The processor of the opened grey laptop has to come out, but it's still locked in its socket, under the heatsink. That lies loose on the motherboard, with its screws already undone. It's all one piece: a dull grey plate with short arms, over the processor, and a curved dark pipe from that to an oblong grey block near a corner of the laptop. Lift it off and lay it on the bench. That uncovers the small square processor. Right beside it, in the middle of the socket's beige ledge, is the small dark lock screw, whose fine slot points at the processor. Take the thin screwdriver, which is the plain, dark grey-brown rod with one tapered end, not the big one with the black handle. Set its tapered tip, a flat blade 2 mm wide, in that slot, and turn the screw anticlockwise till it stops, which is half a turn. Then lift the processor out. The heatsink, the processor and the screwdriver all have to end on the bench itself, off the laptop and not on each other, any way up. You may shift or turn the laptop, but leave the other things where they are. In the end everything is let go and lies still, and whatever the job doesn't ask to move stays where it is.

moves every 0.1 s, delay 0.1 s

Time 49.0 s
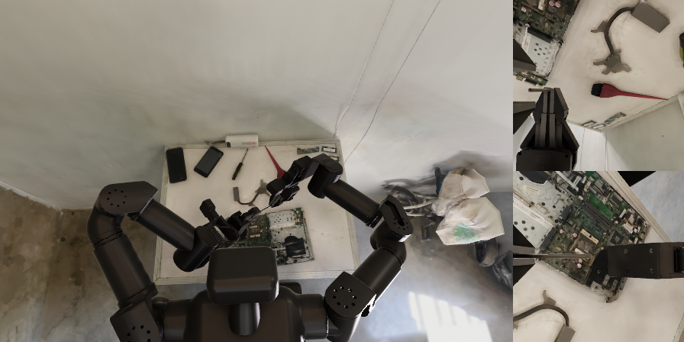C568 R506785332456582463437500577005e591730292 L492772322561559553544419539030e400687303

L505500501502503499500e507492501
L504501501501503499500e507492501
L502501501
hold
hold
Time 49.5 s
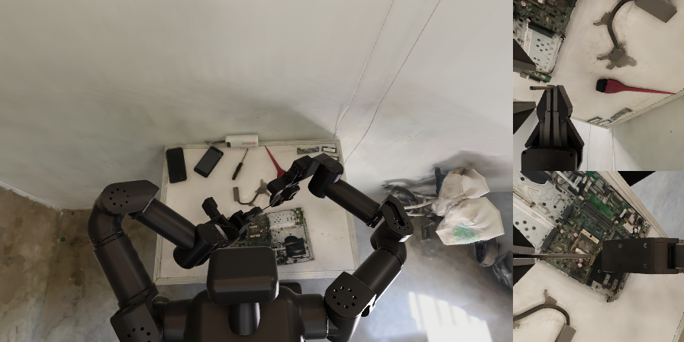C568 R507785333456582463437500577005e591730292 L493772322564557551544418537030e402685304

hold
L504504504
L507506507
L509508508
L510509508
L512509508
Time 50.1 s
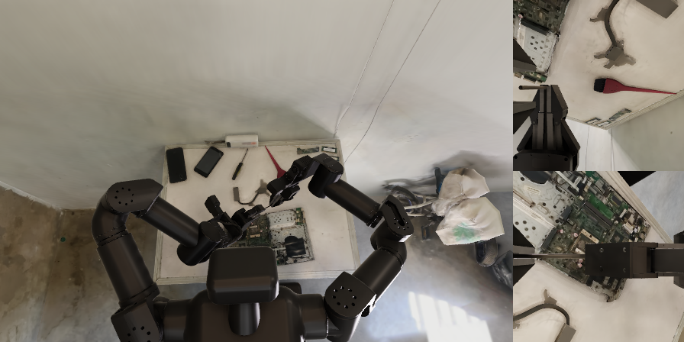C568 R507785333456582463437500577005e591730292 L496775325564557552544418536030e404686305

L512510508
L513510508
L512510508
L508506504
L504502501
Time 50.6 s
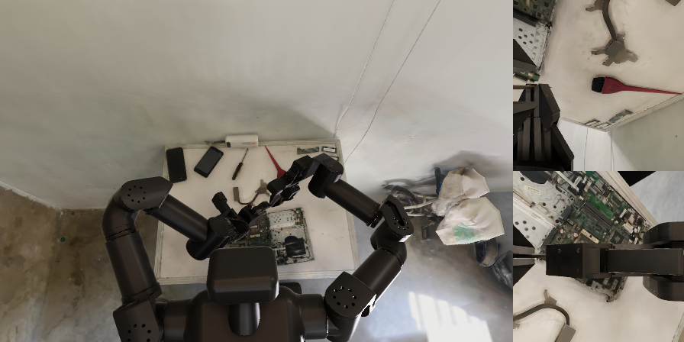C568 R507785333456582463437500577005e591730292 L501780329563558552544418537030e409690307

L502500499500500500470
L502499499501500500470
L501500499500500500480
hold
hold
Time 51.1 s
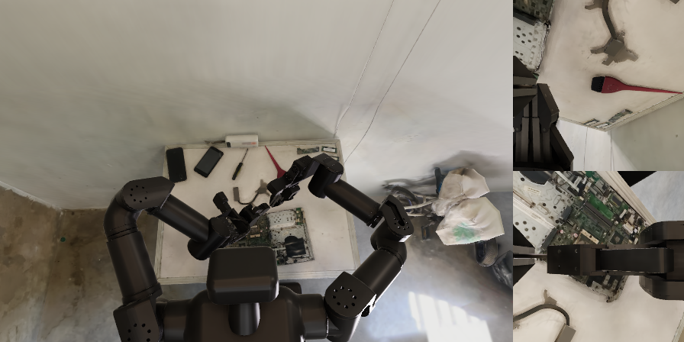C568 R507785333456582463437500577005e591730292 L501779329563557552545418536004e409690308

hold
R499500501500501500540
R499500501500501500540
R500500500500500500534
R500500500500500500514
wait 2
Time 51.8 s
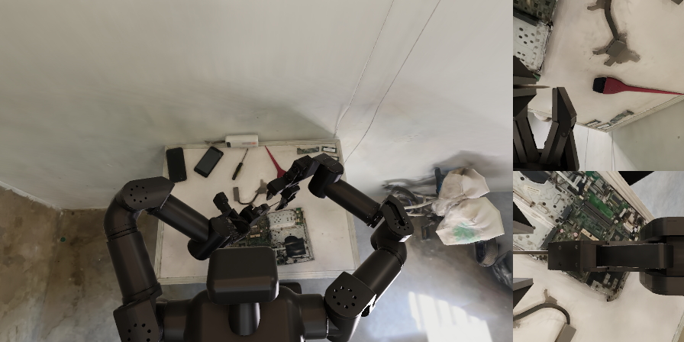C568 R507785333456582464437500578044e591729292 L502780329564558551545418536004e409690308

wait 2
R503495502
R505491504
R506490506
R504494504 Le495507500
R504495503 Le495508500
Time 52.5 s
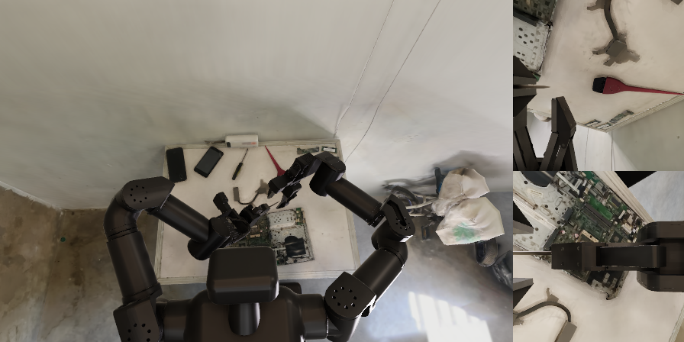C568 R508782334456582464437500578044e591728292 L502779329563558552545418536004e409691308

R504495502
R504495503
R503495503
R503495503
R503496503
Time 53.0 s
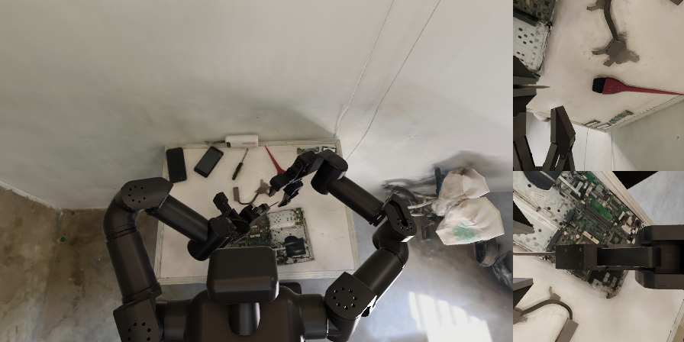C568 R509779335456582464437500578044e592727292 L502780329564558551545418536004e408692307

R504496503
R503498502
R502499501 Le497505500
Le497505500
hold
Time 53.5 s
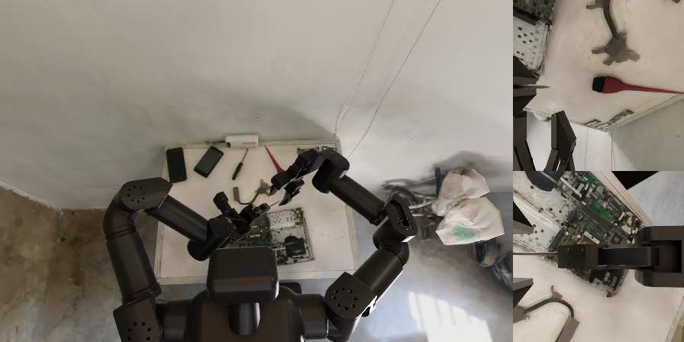C568 R510778336456582464437500578044e592727292 L502780329563558552545418536004e408692307

hold
hold
R503496502 L497497494496504506496
R505492504 L494494488492508511496
R507491505 L492488489493509513496
R509493504 L490489491494508514496
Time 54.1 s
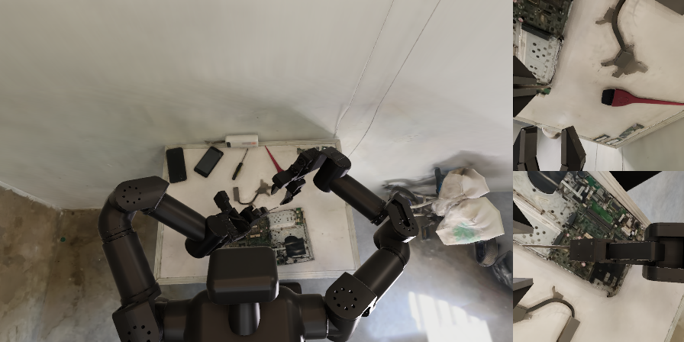C568 R511776336456582463437500578044e593726292 L500779324559570540558429540004e408684305

R512497501 L491492490494509514496
R514501500500499500500 L492494488494509514496
R516505497 L491495490495509515496
R517509495 L492496489495509515496
R519512494 L492498490495509515496e507488496
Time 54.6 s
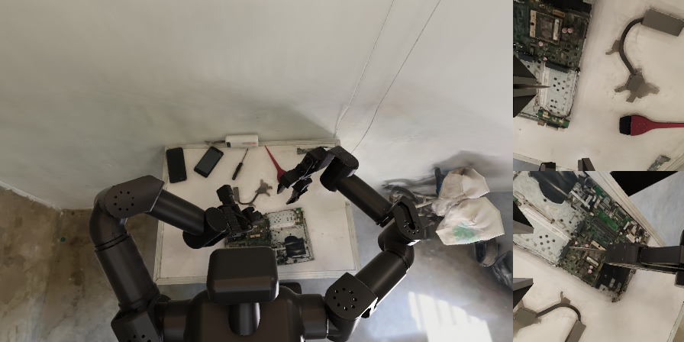C568 R518776336456582463436500577044e596725289 L495777317543588522580452536004e411670301

R518513493500499500500 L492499489496509515496e507493498
R517514493 L493501488496509514496
R517515494 L494502487496510515496
R517515494e507497493 L493504488497509515496
R517515494499499499500e507497494 L494505489498509515496e514504506
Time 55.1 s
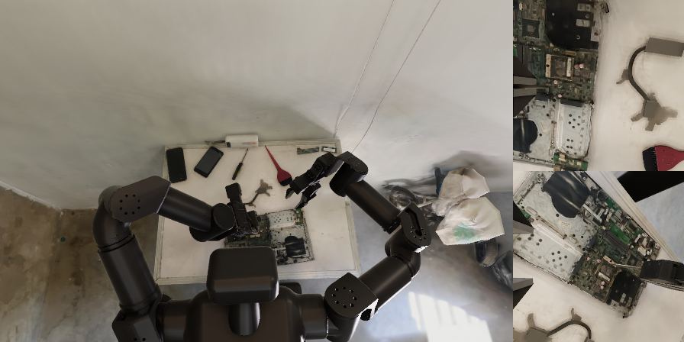C568 R526782332456582463435499576044e600725285 L490778310519598510595479525004e417666300

R516514495 L495507491498507513496e508512508
R513512496 L499508492498505508496
R511511496 L499507493499504506496
R507507497 L499504496499503503496e498512506
R505506498 L500505499e492517507
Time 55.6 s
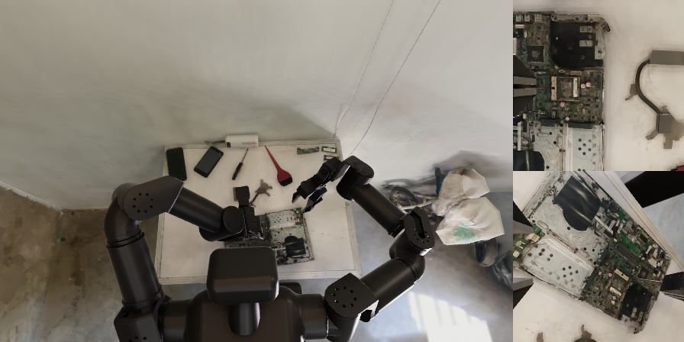C568 R532787330457582462434500575044e602725283 L488781306504600507599495515004e421668302

R505507498 L501506500
R505507498 L501506500
R505506498 L500505501
R505506498 L499506501e497511505
R505506498500499500500 L499506501e497512505
